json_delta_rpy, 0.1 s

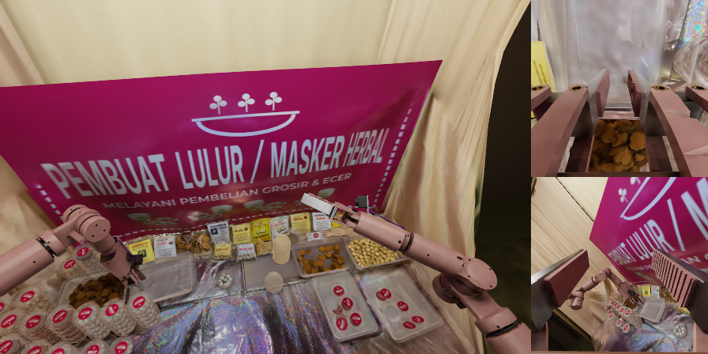R 450 -87 454, 46 88 13, 71 -28 -65, 68. L 474 406 53, 4 -13 -99, -95 -32 0, 21. Base. Camera 57 1 833, 77 0 -63, 1 -100 0

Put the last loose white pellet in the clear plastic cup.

{"left": {"position": {"x": -0.6, "y": 0.4, "z": -0.5}, "grip": 0.28}}
